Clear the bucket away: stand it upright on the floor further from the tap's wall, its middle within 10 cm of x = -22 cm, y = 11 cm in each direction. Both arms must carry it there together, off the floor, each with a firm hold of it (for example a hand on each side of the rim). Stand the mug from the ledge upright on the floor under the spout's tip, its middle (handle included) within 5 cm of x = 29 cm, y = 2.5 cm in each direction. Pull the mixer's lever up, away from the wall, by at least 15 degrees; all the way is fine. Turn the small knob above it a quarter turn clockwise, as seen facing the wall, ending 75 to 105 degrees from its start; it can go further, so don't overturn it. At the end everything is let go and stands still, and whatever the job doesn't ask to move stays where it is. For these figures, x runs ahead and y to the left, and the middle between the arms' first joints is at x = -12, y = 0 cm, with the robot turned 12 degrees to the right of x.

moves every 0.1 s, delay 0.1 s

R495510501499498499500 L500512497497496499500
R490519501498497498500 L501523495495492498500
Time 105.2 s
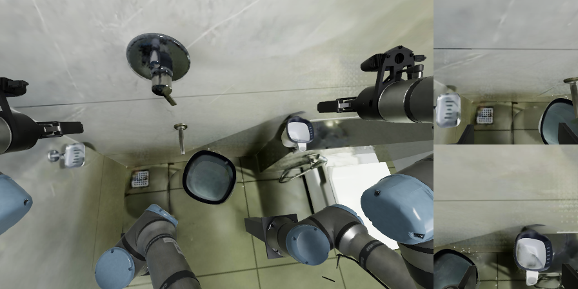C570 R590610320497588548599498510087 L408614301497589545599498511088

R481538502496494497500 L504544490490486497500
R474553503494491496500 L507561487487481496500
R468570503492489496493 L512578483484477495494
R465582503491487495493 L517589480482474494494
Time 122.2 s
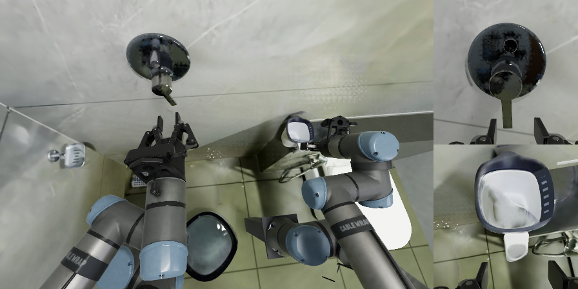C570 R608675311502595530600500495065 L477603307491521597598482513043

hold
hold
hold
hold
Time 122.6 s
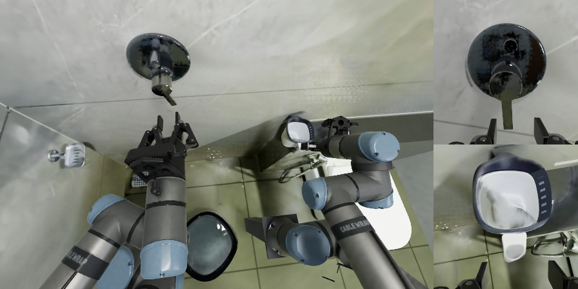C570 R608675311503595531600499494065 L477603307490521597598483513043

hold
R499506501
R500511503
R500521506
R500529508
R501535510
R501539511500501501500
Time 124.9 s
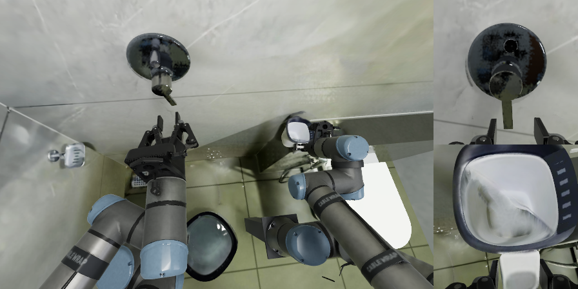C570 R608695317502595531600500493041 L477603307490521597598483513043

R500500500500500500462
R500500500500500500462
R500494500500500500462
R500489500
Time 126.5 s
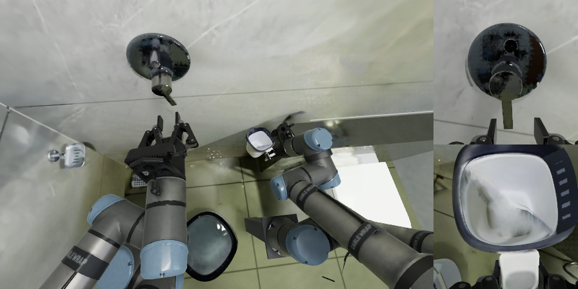C570 R573709312482598512587510548038 L477603307490521597598483513043

R427583494497471506490
R429584495498473506490
R430586495498475505490
R431587496499476505490
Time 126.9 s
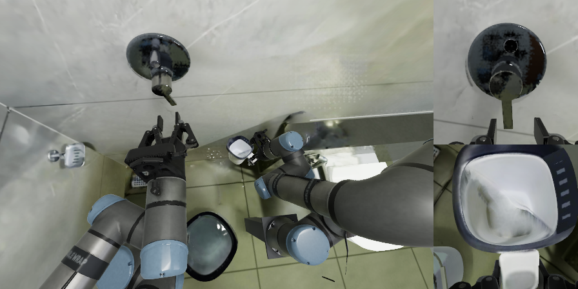C570 R555729311475597504572516568038 L477603307490521597598483513043

R432588497500477505490
R433589497500478505490
R434590498501478505490
R435590498501479505490
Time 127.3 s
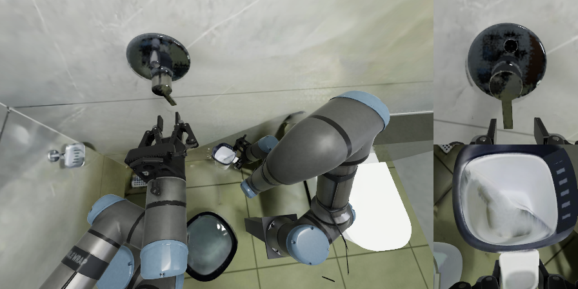C570 R539750311471596498557519580038 L477603307490521597598483513043

R436591498502479504490
R436592498502480504490
R438593499503480504490
R438593499503480504490
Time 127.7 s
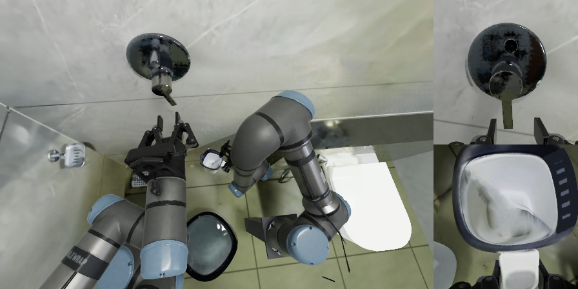C570 R524771311468595494542520589038 L477603307490521597598483513043

R440594499504480503490
R441594500505481503490
R443595500506481503490
R444596500507481502490
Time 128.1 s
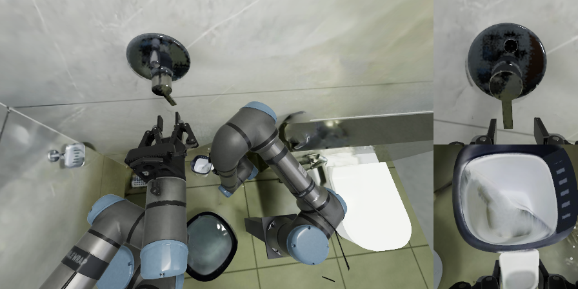C570 R509794311467594492526518595038 L477603307490521597598483513043

R447596501508480502490
R450596501509480501490
R457590501510480500490
R463585500511481499490
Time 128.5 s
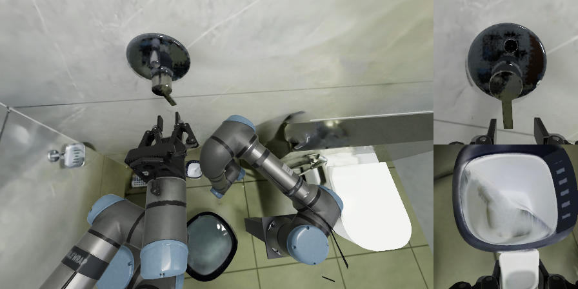C570 R496816311466594492510512599038 L477603307490521597598483513043

R473575500511483498490
R481568500510485498490
R489558500508489498490
R494551500505493499490
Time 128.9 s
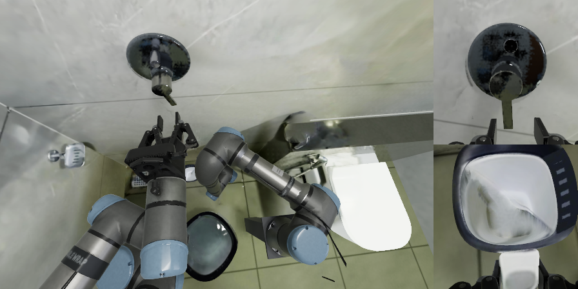C570 R489835312468595496496503600038 L477603307490521597598483513043

R497539500503496499490
R499530499
R500520499
R500512499
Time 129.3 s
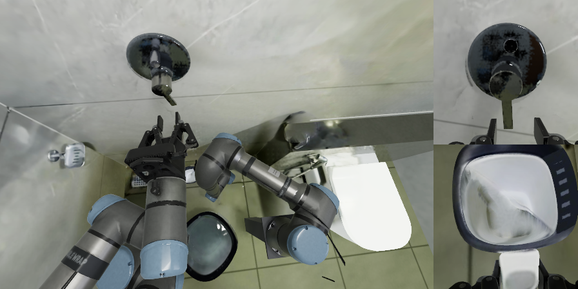C570 R488845312469595498491500600038 L477603307490521597598483513043

R500507499
R500504500
R500502500
hold
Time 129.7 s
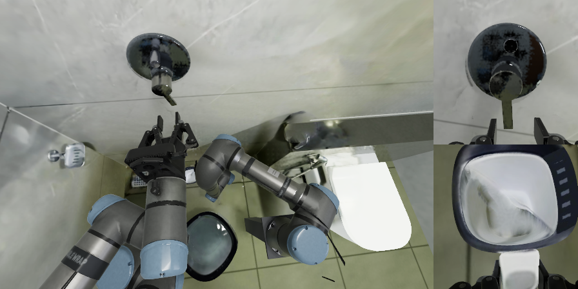C570 R488847312469595498491499600038 L477603307490521597598483513043

hold
hold
hold
R501500499500500500524 L498493504501499493500
R501500499500500500524 L496485509503498486500
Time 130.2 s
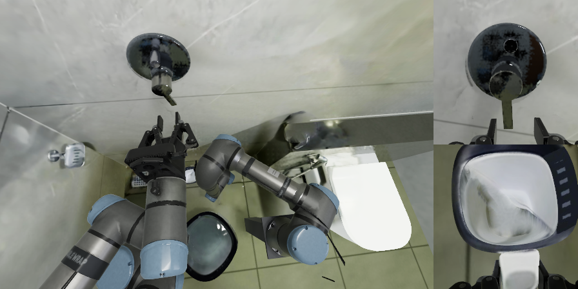C570 R488848312469595498491499600038 L477603307490521597598482513043

R501500499500500500524 L492471517505495474495
R501500499500500500524 L489459524507493464495
R502495499500500500524 L485449532509491454494
R503489500500500500509 L483442538510490447490
